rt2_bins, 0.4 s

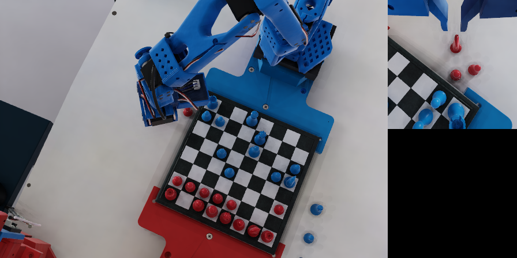R 171 -138 50, 4 -1 -100, -83 -56 -3, 10. Camera 335 -12 725, -24 -10 -97, -40 92 0

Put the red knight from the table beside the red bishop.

0 126 128 118 129 129 125 227
